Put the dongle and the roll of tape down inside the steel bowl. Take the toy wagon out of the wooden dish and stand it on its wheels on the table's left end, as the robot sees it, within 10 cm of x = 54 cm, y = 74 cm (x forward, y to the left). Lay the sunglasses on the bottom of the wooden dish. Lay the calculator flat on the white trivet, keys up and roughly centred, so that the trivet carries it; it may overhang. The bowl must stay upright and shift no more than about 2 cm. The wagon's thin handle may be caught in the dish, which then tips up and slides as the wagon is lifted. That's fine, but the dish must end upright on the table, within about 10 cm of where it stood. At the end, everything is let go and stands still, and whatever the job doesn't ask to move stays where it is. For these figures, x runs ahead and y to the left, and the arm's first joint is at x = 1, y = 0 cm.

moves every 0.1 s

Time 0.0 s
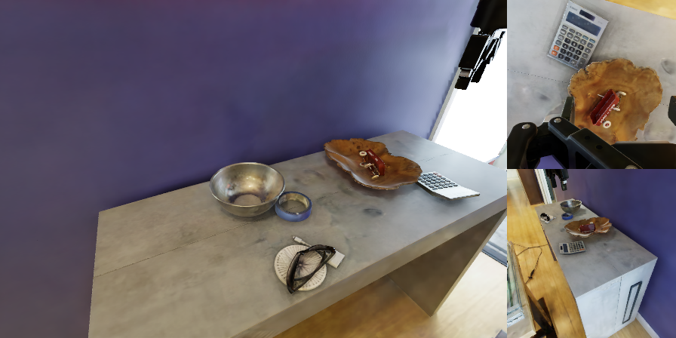C533 R620539388501600500422501437088e691430302

R496496505500502502460
R492492511500505504460
R486502518499509507460
R482514524499513510460
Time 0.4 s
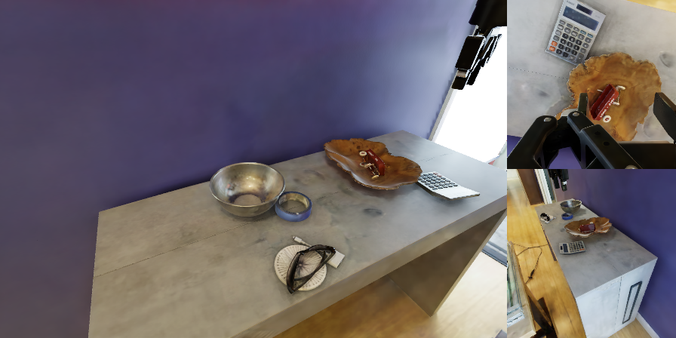C533 R618538390497600501420498440061e691430303

R481528526498514511468
R481538526497515511478
R483543524497515511488
R484544523497515511500
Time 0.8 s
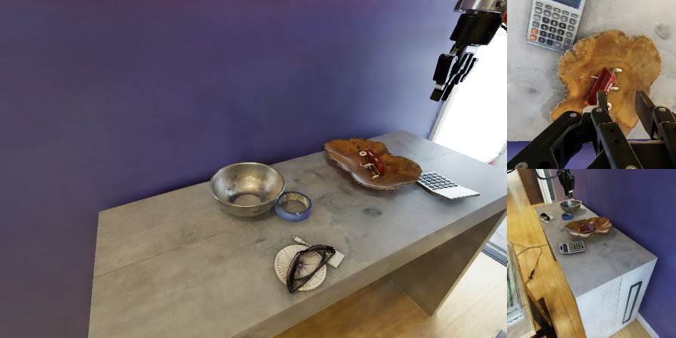C533 R612548397486599500414487451033e685429312

R485544521498515511500
R485543521498514511500
R485543520499513510500
R485543519499512510500
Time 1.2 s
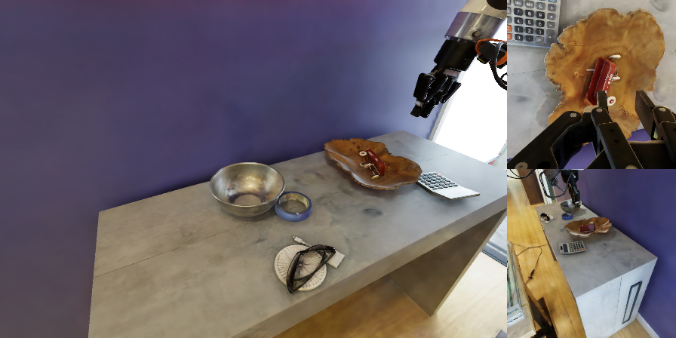C533 R608560403475597501409477466033e678430323

R485544520499512510500
R485543521499512510500
R489531518500508507500
R488528519500507506500
